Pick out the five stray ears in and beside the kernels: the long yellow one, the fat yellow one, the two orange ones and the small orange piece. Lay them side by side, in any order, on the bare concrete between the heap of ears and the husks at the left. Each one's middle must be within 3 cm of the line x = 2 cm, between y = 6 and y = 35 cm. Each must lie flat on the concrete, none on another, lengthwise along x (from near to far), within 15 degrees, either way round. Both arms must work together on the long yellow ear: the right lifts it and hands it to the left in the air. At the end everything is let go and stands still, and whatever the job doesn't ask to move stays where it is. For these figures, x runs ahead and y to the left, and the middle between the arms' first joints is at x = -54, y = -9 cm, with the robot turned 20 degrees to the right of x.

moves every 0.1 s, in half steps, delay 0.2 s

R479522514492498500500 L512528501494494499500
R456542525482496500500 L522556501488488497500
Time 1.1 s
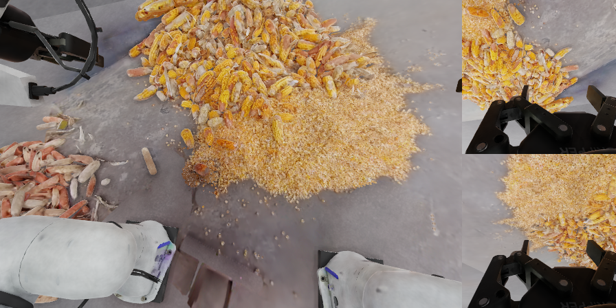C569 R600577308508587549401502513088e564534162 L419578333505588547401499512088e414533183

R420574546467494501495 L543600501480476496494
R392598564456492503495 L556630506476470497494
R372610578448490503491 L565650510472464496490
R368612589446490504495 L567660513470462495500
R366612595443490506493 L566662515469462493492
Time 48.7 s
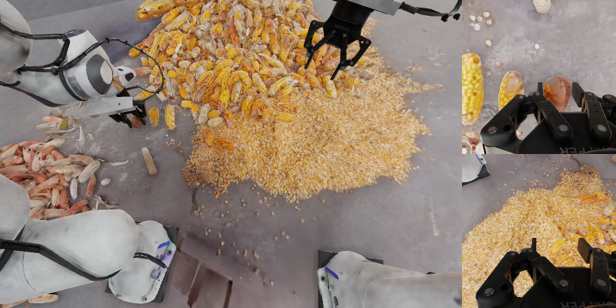C569 R549611348471584454416500554065e575519265 L397673351505598480402501479048e413520286

L531410488500490502500
L557392482502482502500
L606416466505466505500
L644444452506454510500
L669472441506448510500
L675490442508444510500
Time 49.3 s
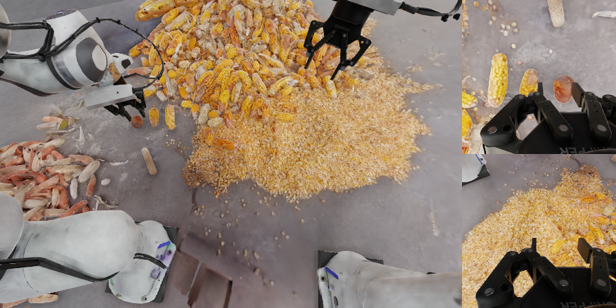C569 R549611348471584454416500554065e575519265 L408659349506598482406500467048e418514276

L669496447510442510500
L662496452512442511500
L661492456512442511500
L663490458512440511500
L665488459512440509505
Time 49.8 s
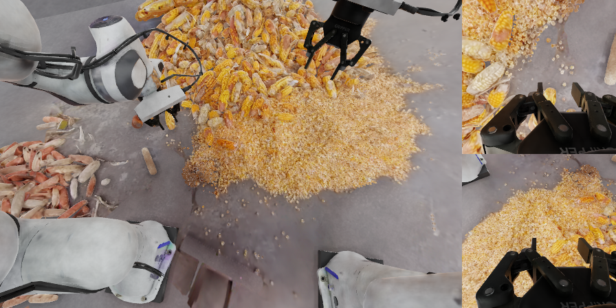C569 R549611348471584454416500554065e575519265 L441657339505599488423497437048e426510265

L665488459512440509505
L662488460513442507506
L658490461513444507500
L632492470511454507500
L609492481510462508500
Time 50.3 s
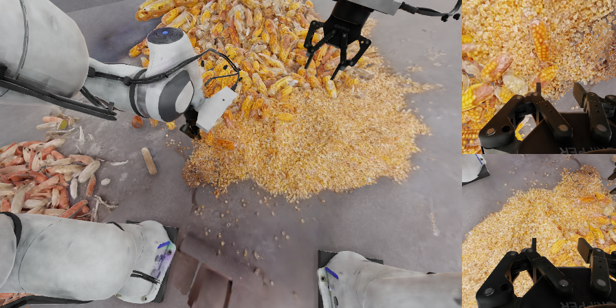C569 R549611348471584454416500554065e575519265 L473656330503600495451497413053e432509259

L568494499507476506500
L539498509505486503500
L519502515502492500500
L511506515
L512506513
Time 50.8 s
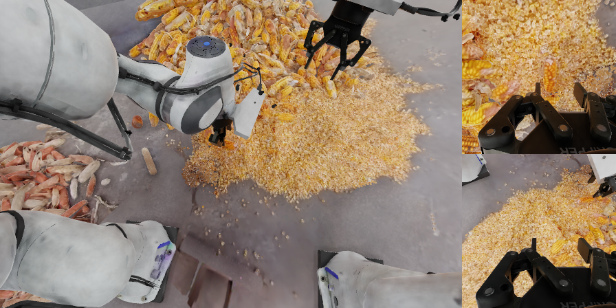C569 R549611348471584454416500554065e575519265 L485654326501600499465500406054e435509258

L512506513
L510506512
L510508510
L507508506
L506506501
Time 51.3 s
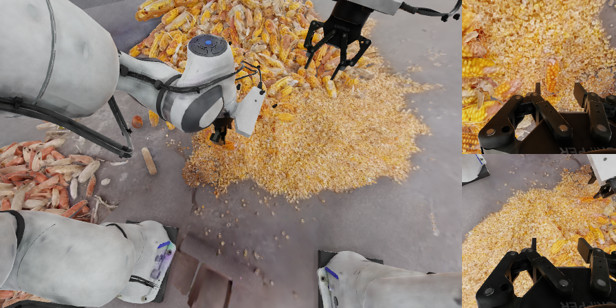C569 R549611348471584454416500554065e575519265 L486654327500600500467500406054e435509259

L504504499
hold
hold
L498496500
L498496500
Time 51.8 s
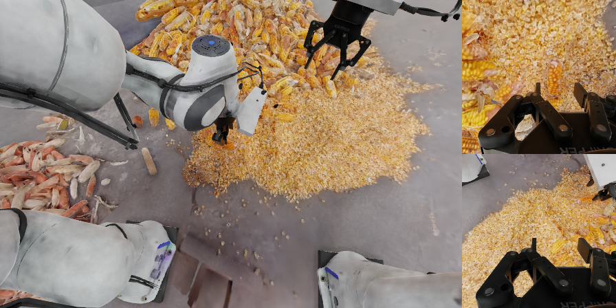C569 R549611348471584454416500554065e575519265 L487655328501600499467499406054e436510261

L496496499
L496496499
L496496499
L496496499
L497496497
L498526498502506502500
L501556496502510502500
L503576495500510500500
L508590493496508499500
L508582493495504497500
L509570496
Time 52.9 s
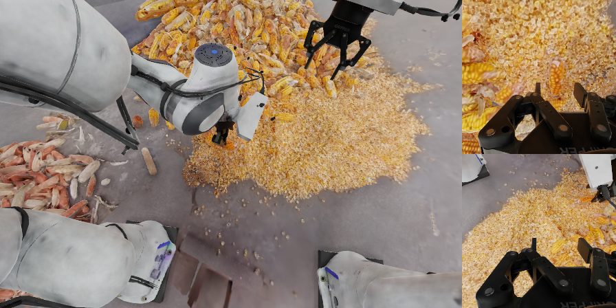C569 R549611348471584454416500554065e575519265 L486661328499600502462502408054e437511265

L508550500
L510534502
L509524504
L509520504
L507522504
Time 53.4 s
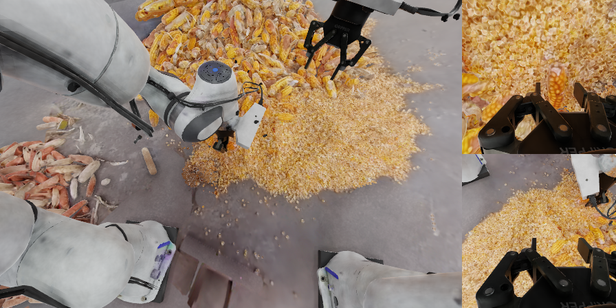C569 R549611348471584454416500554065e575519265 L486669327500600501461501408054e439514274

L507524504
L507522504
L508520502
L508518502
L508516502
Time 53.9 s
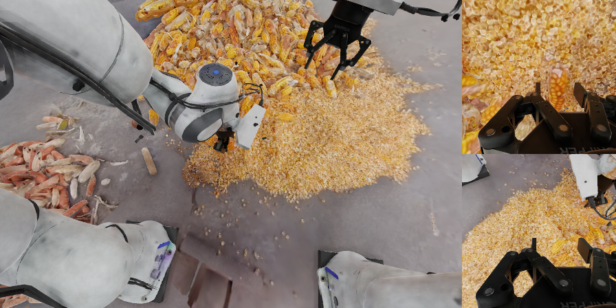C569 R549611348471584454416500554065e575519265 L486671327500600501461501408054e439515275

L507514504
L508514502
L506514501498500500460
L506514499498500500460
L505514497498500502460
L503514488496500501460e504506511
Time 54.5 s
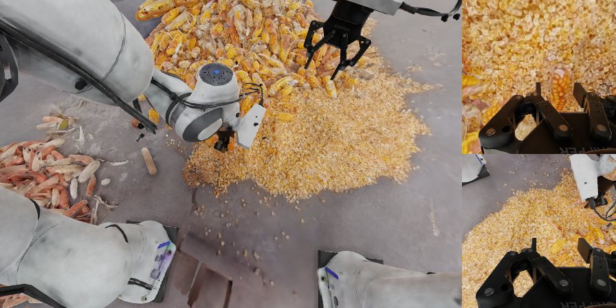C569 R549611348471584454416500554065e575519265 L487670328500600502462502408039e439515276

L506512499498500498472
L506512499497500497472
L506512499497500497472
L506512499
L506512499
L506512499
L506512499
L506512499
L506512499
L506512499
L506512499
L506512499
L506512499
L506512499
L506512499
L506512499
L506512499
L506512499
L506512499
L506512499
L506490499
L506468499
L506440499
L506412499
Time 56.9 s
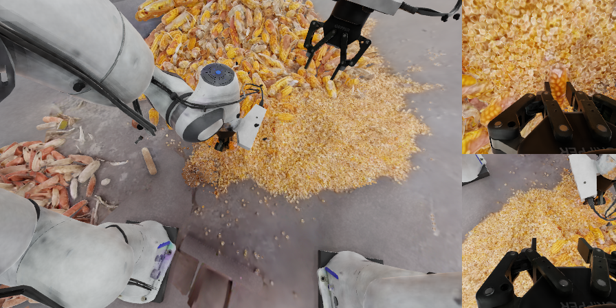C569 R549611348471584454416500554065e575519265 L486670327499600501462500407027e439515274

L496398499
L494390499
L491408494
L484436488
L481460485
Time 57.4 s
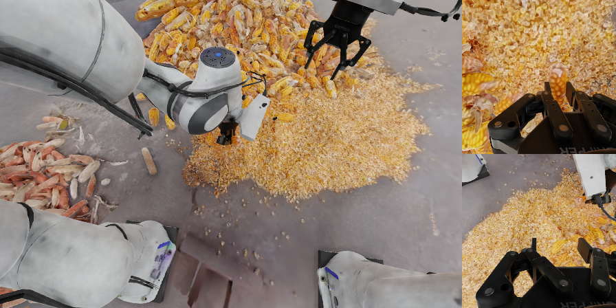C569 R549611348471584454416500554065e575519265 L490659329501600500463500407027e438512268

L479476483
L480482481
L480482481
L483480486
L485480493
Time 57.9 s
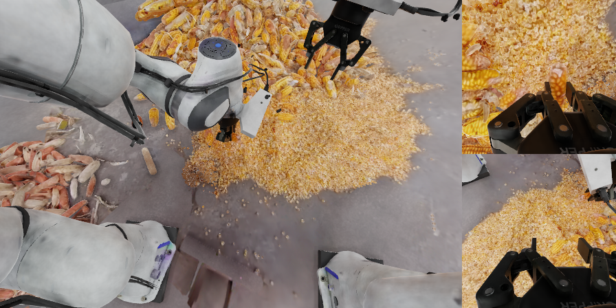C569 R549611348471584454416500554065e575519265 L489657328500600499462499407027e437510263

L491482496
L496488499
hold
L504502501
L503506503
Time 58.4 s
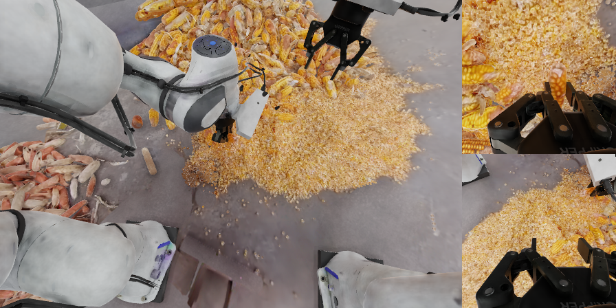C569 R549611348471584454416500554065e575519265 L487654326500600500462500408027e436509259

L505508503
L505508503
L505508503
L505508503
L505508503
L505506503
L505504505
L505502505
L505500507
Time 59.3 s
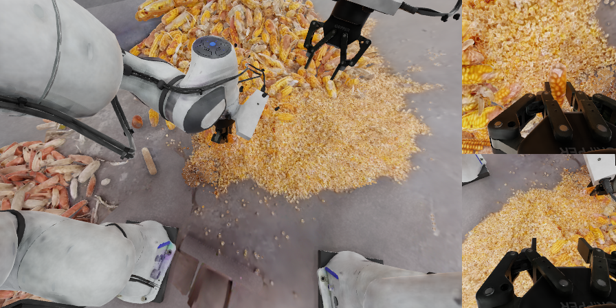C569 R549611348471584454416500554065e575519265 L487654326500600499462499408027e436509259

L503500505
L501500504
hold
hold
hold
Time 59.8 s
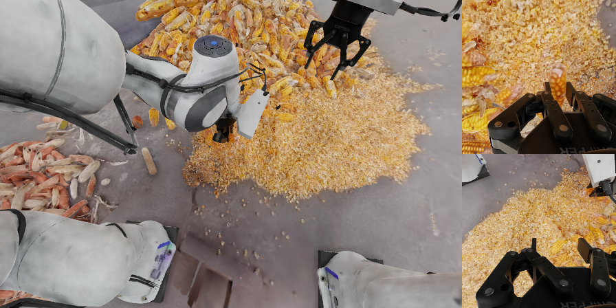C569 R549611348471584454416500554065e575519265 L487654327500600499462499408027e435509260

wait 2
L468500505502510500490
L438500511502518500490
L387500520502528500490
L349498524502536500490
L327492523502540500490
L320484519504544501490
L320480516504544499490
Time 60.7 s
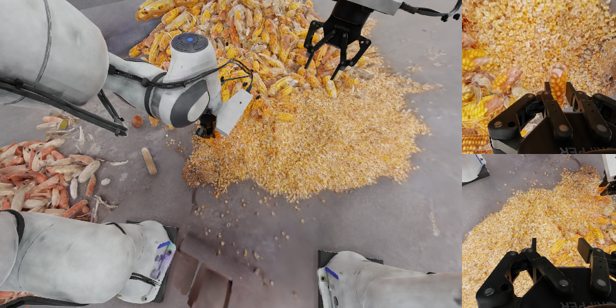C569 R549611348471584454416500554065e575519265 L469657333500600498446499416027e432509260

L325480514504546499490
L329480513504546499490
L331482516504546499490
L333484516504546501490
L334486519504548501490
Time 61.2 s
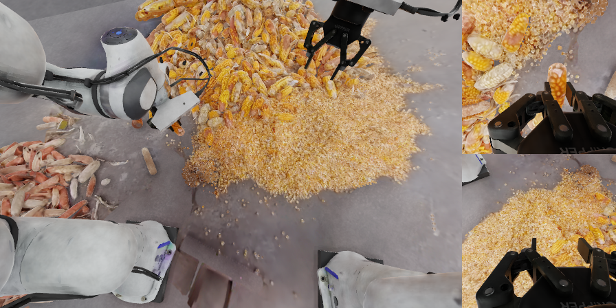C569 R549611348471584454416500554065e575519265 L435656339501600499424500435027e426508259

L333486522503548503490
L334488529502548502490
L337496532500548502490
L341504534497550503490
L369526528495540503490
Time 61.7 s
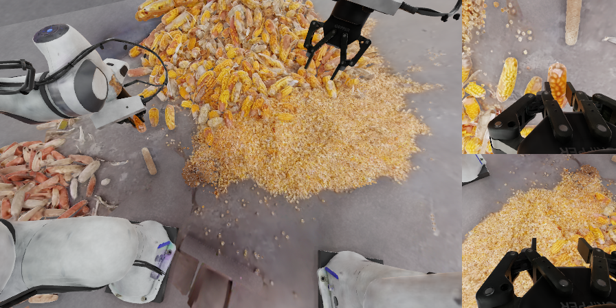C569 R549611348471584454416500554065e575519265 L402654344501600502408502460027e419509261

L396544524494532501490
L443562516494520501490
L476574515496510499490
L499570512
L506560510
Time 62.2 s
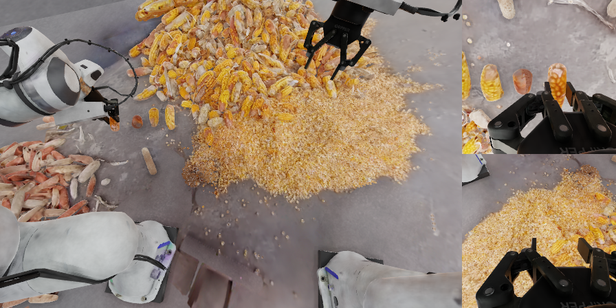C569 R549611348471584454416500554065e575519265 L381660347499600500402499478027e414512271

L508542508
L508526508
L507512508
L507502508
L507498506
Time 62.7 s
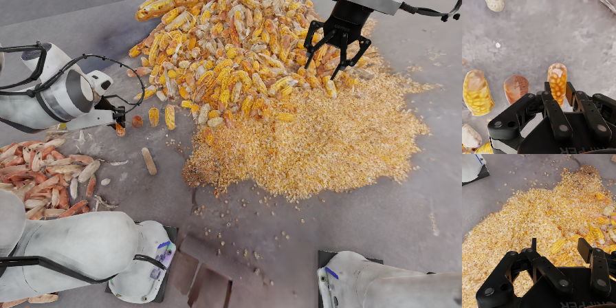C569 R549611348471584454416500554065e575519265 L381670347499600499402499479027e412516280

L507496506
L507496504
L507496504
L507496504
L504496501
